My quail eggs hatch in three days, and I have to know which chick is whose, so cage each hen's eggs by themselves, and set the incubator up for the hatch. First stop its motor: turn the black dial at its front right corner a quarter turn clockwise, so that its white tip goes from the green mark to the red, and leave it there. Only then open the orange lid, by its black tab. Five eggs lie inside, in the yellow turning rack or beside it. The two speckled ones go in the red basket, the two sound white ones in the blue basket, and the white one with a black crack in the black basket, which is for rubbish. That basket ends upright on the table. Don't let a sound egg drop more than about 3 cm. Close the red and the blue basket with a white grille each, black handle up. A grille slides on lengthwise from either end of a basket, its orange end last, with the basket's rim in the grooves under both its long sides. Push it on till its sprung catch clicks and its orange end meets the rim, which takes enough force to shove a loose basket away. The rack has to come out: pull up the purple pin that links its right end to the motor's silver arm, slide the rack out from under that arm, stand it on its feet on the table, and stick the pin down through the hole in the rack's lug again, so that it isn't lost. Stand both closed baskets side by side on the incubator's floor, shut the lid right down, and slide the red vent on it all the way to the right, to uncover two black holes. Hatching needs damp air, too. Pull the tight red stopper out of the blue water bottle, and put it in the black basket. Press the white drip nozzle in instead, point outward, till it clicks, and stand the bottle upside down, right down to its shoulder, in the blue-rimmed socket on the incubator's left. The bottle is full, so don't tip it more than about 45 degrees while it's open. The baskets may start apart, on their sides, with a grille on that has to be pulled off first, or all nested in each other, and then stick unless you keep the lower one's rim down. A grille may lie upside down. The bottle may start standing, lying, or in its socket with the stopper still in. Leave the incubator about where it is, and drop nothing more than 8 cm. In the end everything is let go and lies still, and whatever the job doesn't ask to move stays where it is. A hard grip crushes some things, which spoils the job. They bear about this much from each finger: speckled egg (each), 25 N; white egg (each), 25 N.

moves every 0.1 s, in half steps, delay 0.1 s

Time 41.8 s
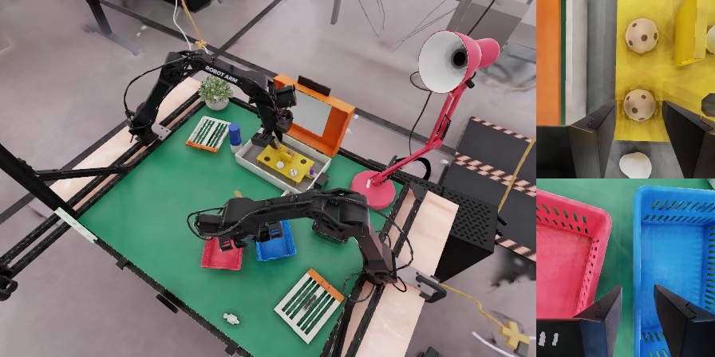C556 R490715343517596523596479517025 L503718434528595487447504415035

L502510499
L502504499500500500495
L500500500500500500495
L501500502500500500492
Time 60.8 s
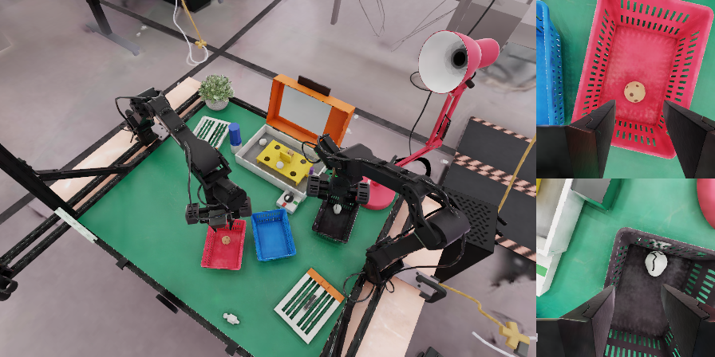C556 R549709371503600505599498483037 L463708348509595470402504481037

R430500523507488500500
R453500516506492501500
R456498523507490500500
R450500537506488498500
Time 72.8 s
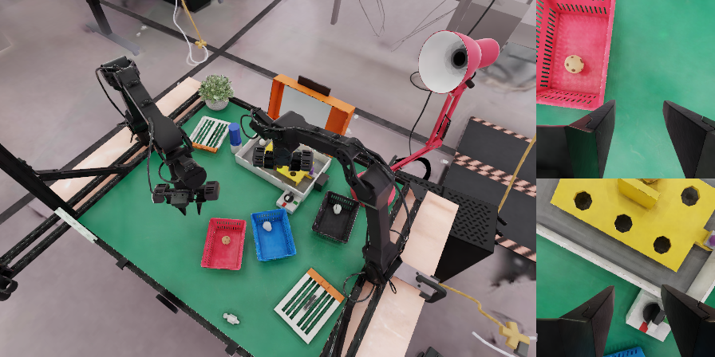C556 R511702397506599515599496484037 L441702358509593465401507492037

R513498551506526498500
R513500561507530500500
R513498551506526501500
R513500546506522501500
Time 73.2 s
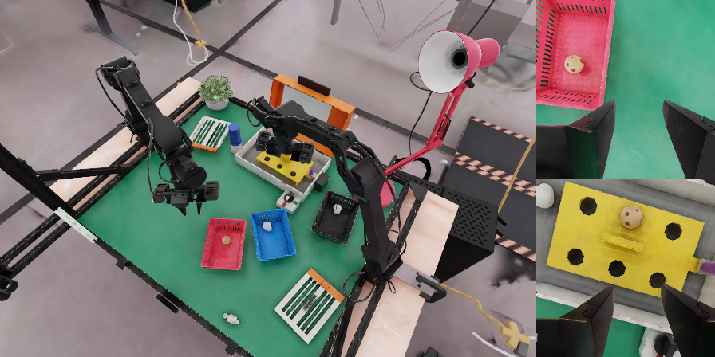C556 R513702407510598518594496467037 L441702358509593465401507492037

R510502546504522500500
R510502546504524500500
R509502532504518500500
R505508523503510501500
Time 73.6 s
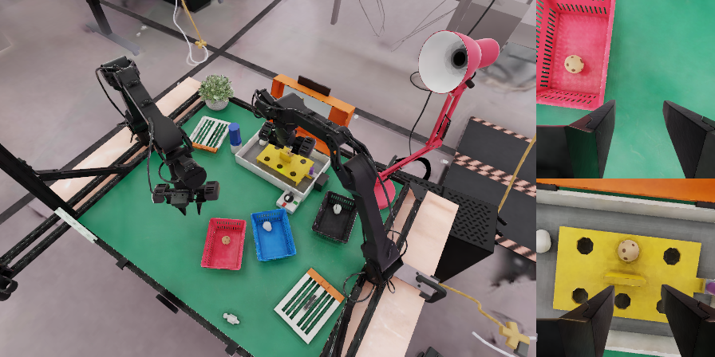C556 R516703416513597519588497452037 L441702358509593465401507492037

R504516517502508499500
R502516515502506499500
R503510512503506501500
R502508511
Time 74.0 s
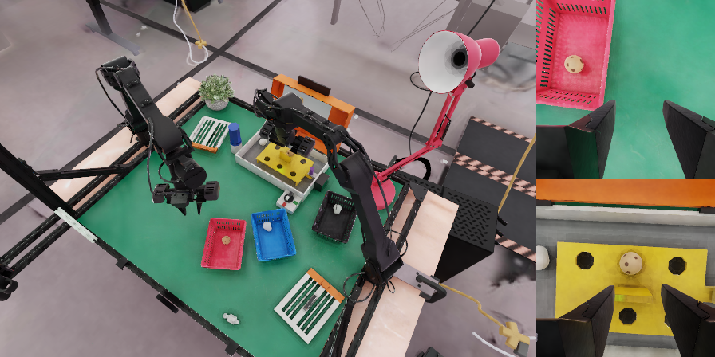C556 R516705420515597519584498446037 L441702358509593465401507492037

R502508506500504500500
R500508507
R500506507502504499500
R503506508
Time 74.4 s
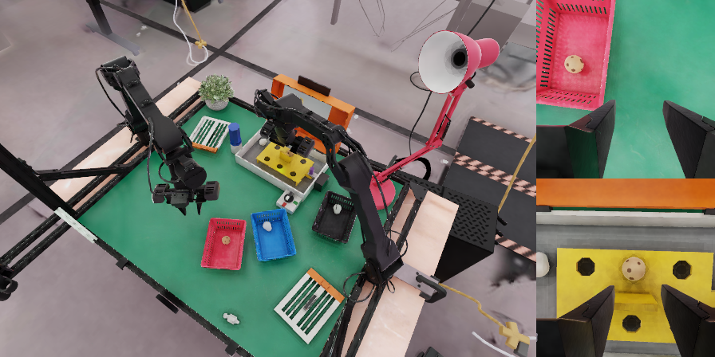C556 R517707421515597519583498444037 L441702358509593465401507492037

R502504506
R502502503
hold
hold
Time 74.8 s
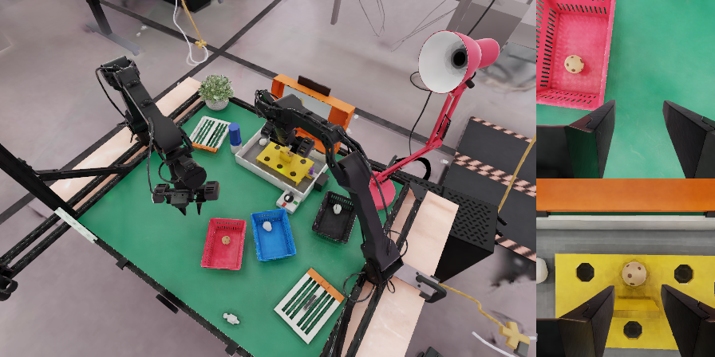C556 R517708422516597520582498443037 L441702358509593465401507492037

hold
R500516504500502500500
R504528510
R504530510
R504524507
R502518506
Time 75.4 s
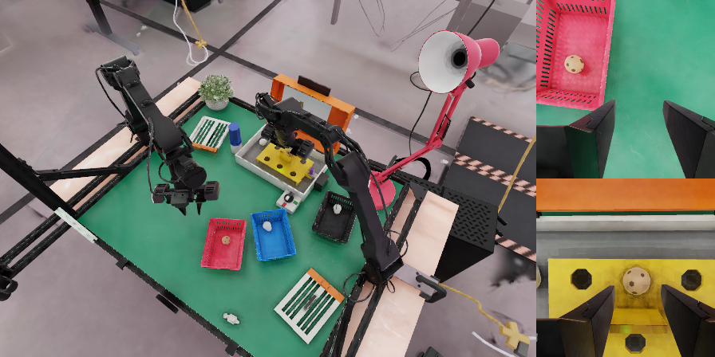C556 R517712424516597520581498442037 L441702358509593465401507492037

R503516505
R502512503
R503512501
R501512502
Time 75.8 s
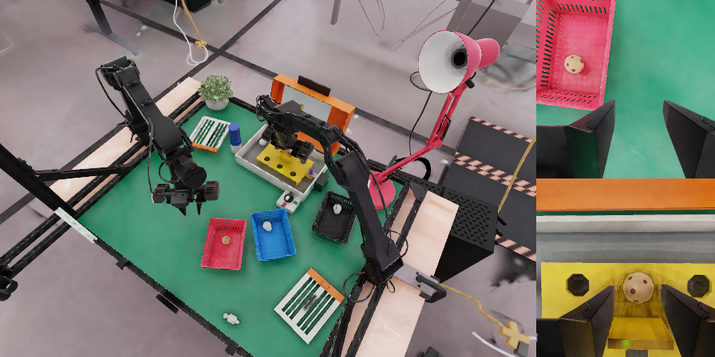C556 R518715424516597520581498442037 L441702358509593465401507492037

R502510503
R502510503
R502508503
R501504502498500501495
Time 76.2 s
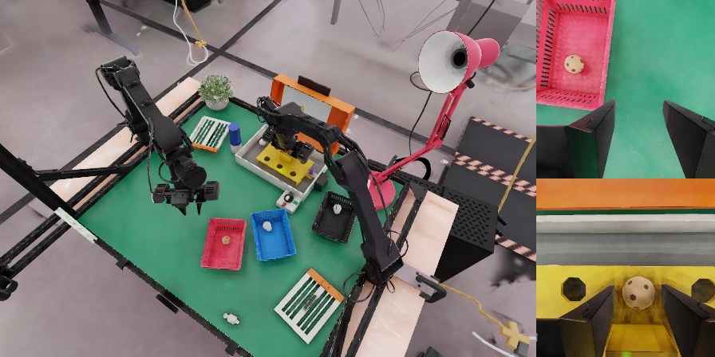C556 R518718425516597520581498442037 L441702358509593465401507492037

R500500500498500501495
R502500499500500500492
R502500499500500500492
R502500499499500498492
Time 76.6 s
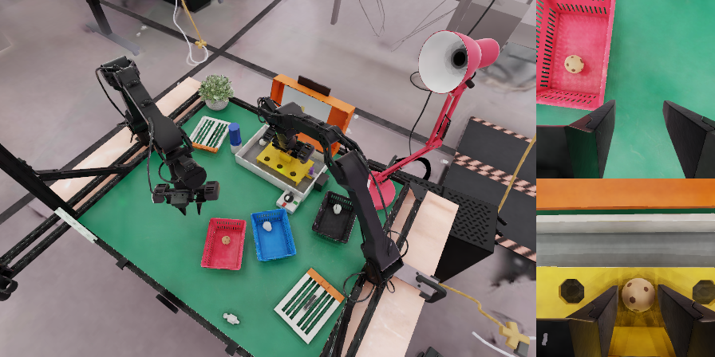C556 R518718425516597519581498442031 L441702358509593465401507492037

R498498501500500500492
R498498501500500500492
R500498500500500500495
R500498500500500500495
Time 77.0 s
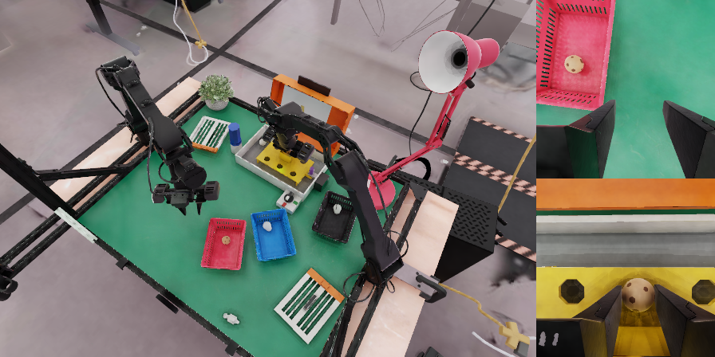C556 R518718425516597519581498442025 L441702358509593465401507492037

R502500499500500500506
hold
hold
hold
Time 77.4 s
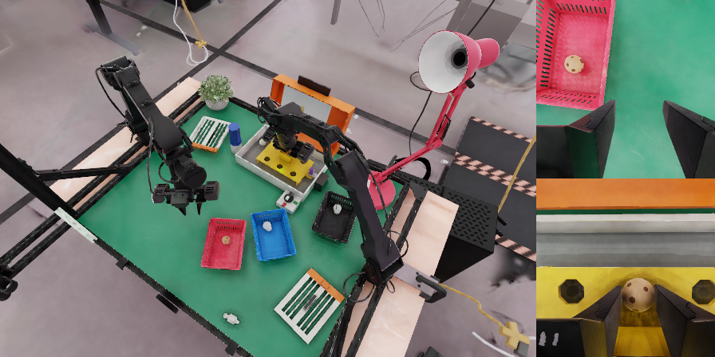C556 R518718425516597519581498442025 L441702358509593465401507492037

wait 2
R498468497503498501500 L490494518
R497440495 L478486533
R496434493 L475484535
R492438488515500509500 L473482536
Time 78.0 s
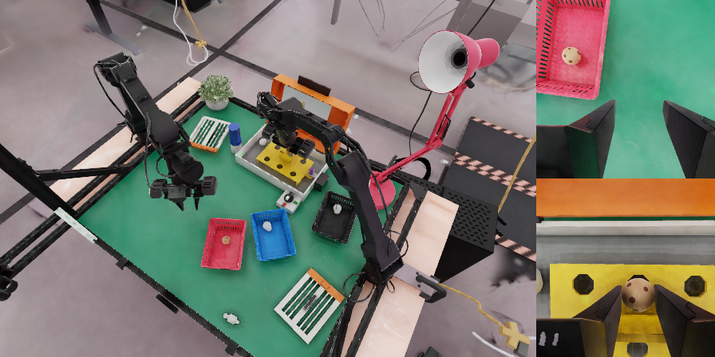C556 R518711425515597520582499443025 L438701362510593464401507492037

R489438483528498518500 L470482543
R480440472534494523500 L481488526
R475450461531492523500 L494496509
R468468447519490519500
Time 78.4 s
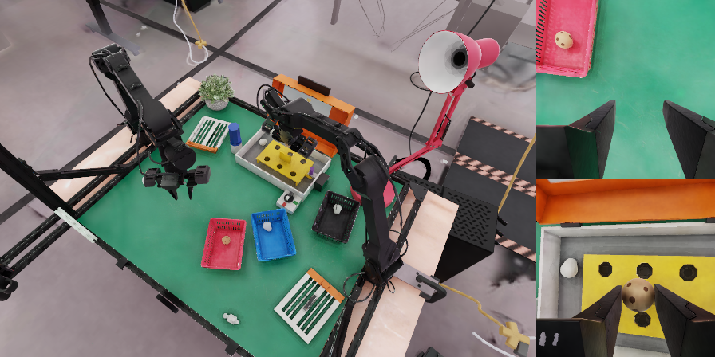C556 R516700421505594535582516445025 L434698368510593464401507492037

R464482440509490514500
R462490436503488512500
R476494458503492508500
R475498457500492507500
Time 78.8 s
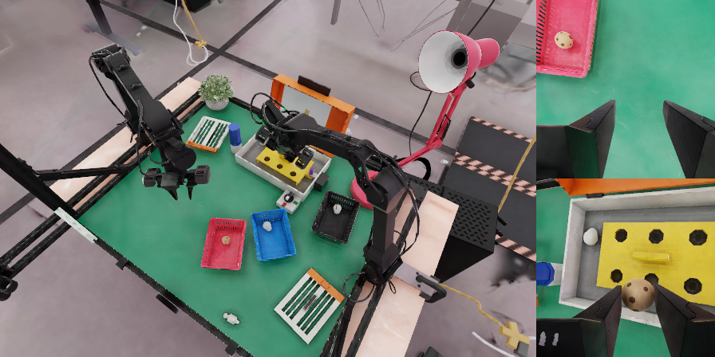C556 R509696409492590543584530454025 L434698368510593464401507492037

R468502447496490505500
R460502433494486506500
R475500457496490505500
R475502457496492505500
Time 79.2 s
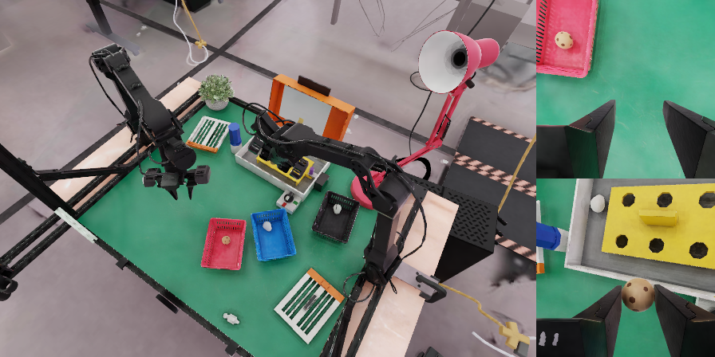C556 R503696398485590540586532460025 L434698368510593464401507492037

R468502447496490505500
R460504433494488506500
R475502457496492505500
R478500457496492505500
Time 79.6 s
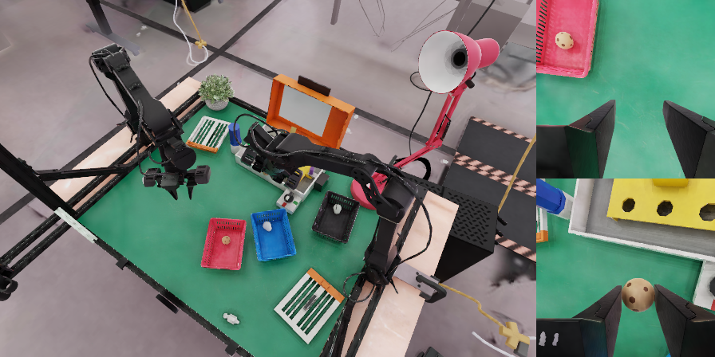C556 R497696388480591536587534464025 L434698368510593464401507492037

R471500447493490504500
R460502433492486505500
R474502455495492503500
R477502456495492503500
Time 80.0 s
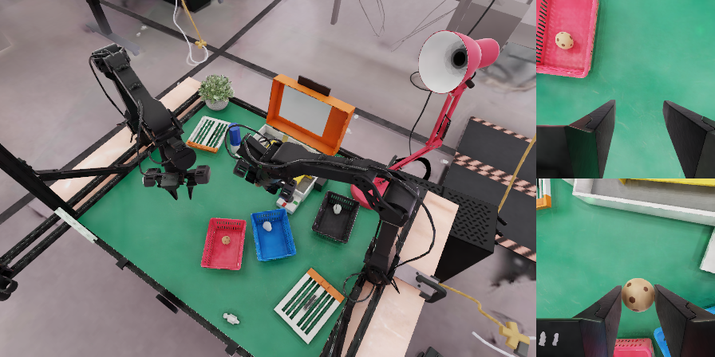C556 R491696378474592531588535469025 L434698368510593464401507492037

R470502446493490504500
R463502434492486505500
R474500455495490503500
R477500456495492503500
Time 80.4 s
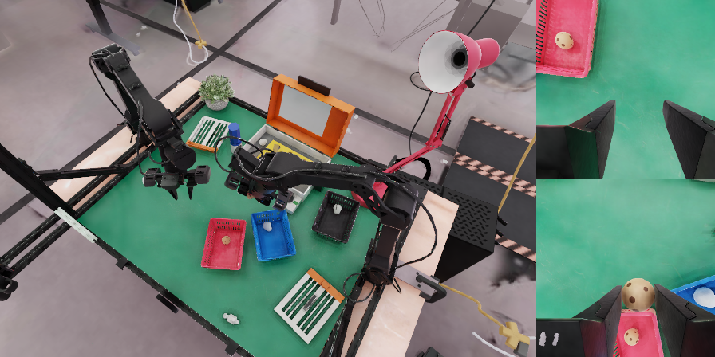C556 R486696367470592525590536474025 L434698368510593464401507492037

R470500446493490504500
R462500432490488504500
R474500455494492502500
R475500457494492502500
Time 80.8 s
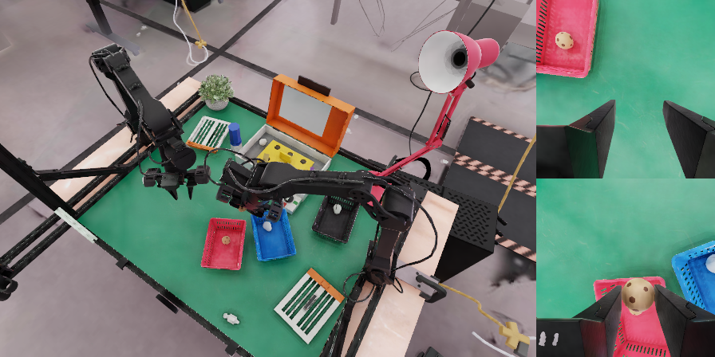C556 R480696357466592519590537478025 L434698368510593464401507492037

R468502447492490503500
R463502434492486503500
R475502457494492502500
R477508456492492495500
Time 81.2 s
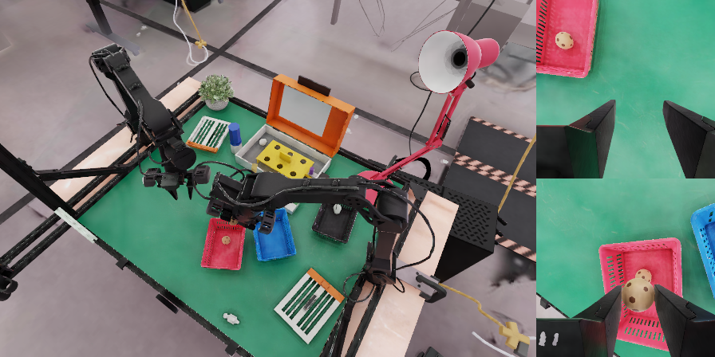C556 R475697347464593513591537483025 L434698368510593464401507492037

R470514446492490491500
R464518435491488489500
R477512460493494493500
R486524474494496483500
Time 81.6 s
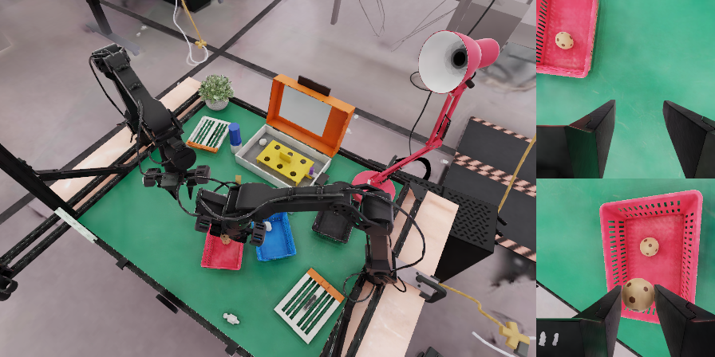C556 R469699336469595505594531488025 L434698368510593464401507492037

R486540474492496469500
R486560471492496465500
R492564479494496468500
R494546490497498481500
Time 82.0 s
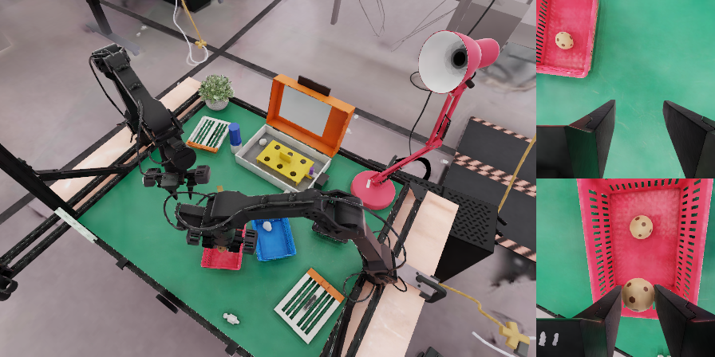C556 R467706331486599500598514489025 L434698368510593464401507492037

R497536495499500491500
R497534499
R498536501
R497528499
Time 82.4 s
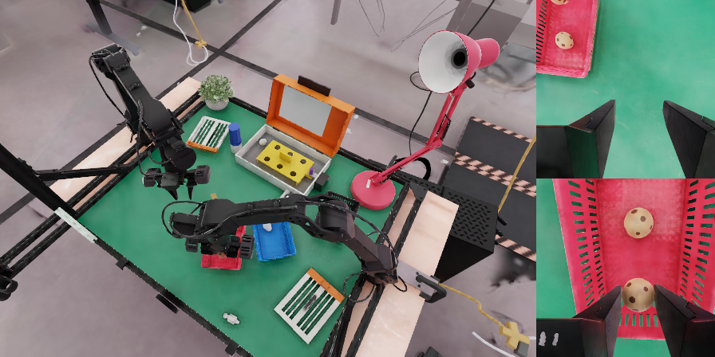C556 R466715330494600499599506489025 L434698368510593464401507492037

R499522498499500498500
R500516500
R500514500
R500514500
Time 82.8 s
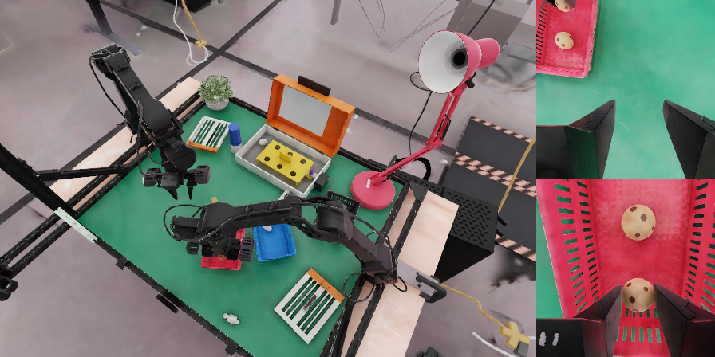C556 R466719330495600499599505489025 L434698368510593464401507492037

R500512500
R500512500
R500510500
R500510500
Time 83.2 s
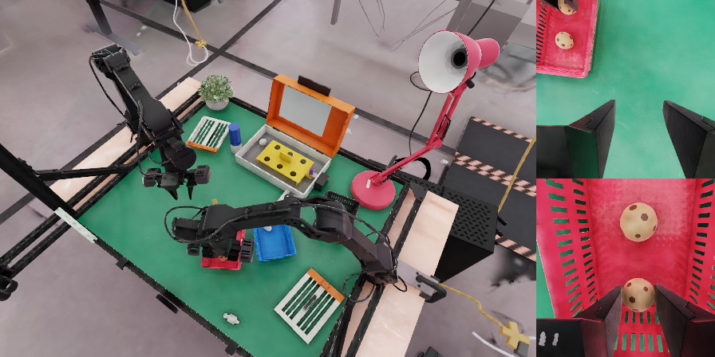C556 R466722330495600499599505489025 L434698368510593464401507492037

R500506500500500500514
R500502500500500500513
R500502500500500500509
hold
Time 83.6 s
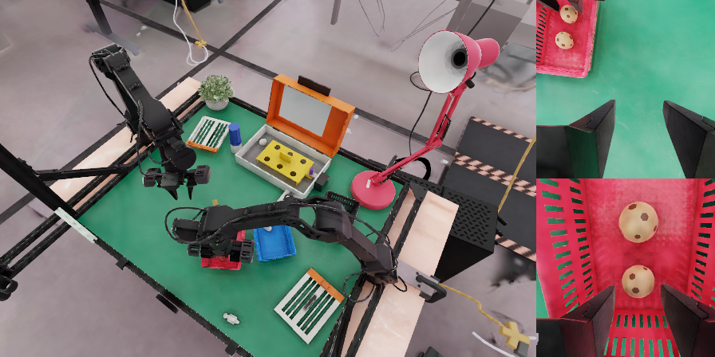C556 R466722330495600499599505489037 L434698368510593464401507492037

hold
hold
hold
hold
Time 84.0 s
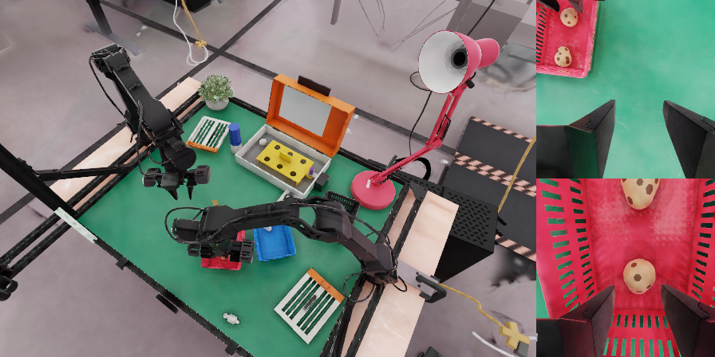C556 R466723330495600499599505489037 L434698368510593464401507492037

hold
hold
hold
hold
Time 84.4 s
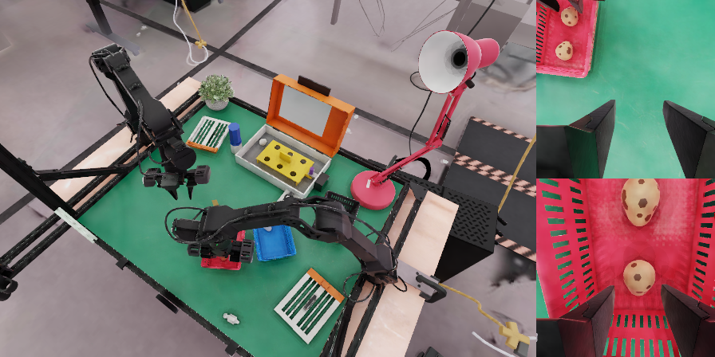C556 R466723330495600499599505489037 L434698368510593464401507492037

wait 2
R502460499
R505422497
R507404503503498512500
R508410512504496526500
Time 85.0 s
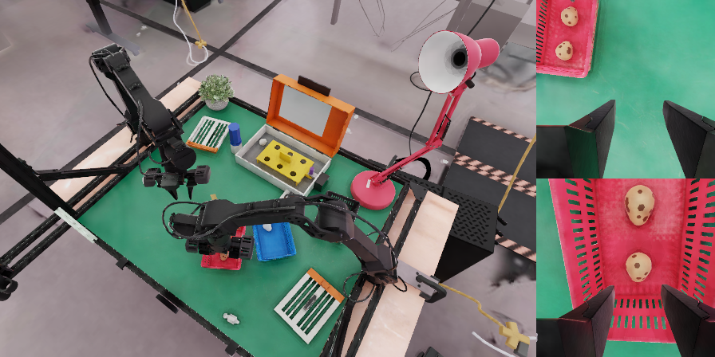C556 R467713330494600499599506489037 L434698368510593464401507492037

R506430520505494535500
R507448526506492536500
R511464543511488533500
R516472559514486529500
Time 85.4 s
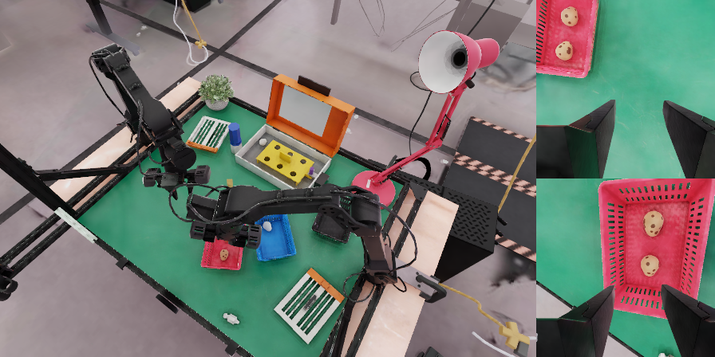C556 R468700335471596502596529494037 L434698368510593464401507492037

R514484548511488517500
R513494551511488510500
R516498559514484508500
R522500571517484508500
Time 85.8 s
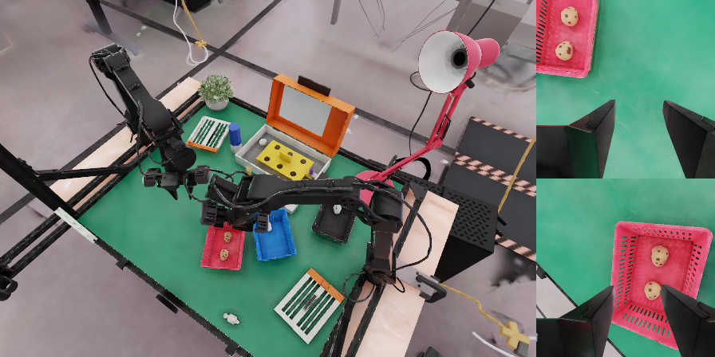C556 R470698346459591506591540506037 L434698368510593464401507492037

R515500545512490504500
R515502545511488502500
R518504558514486503500
R521506574518484503500
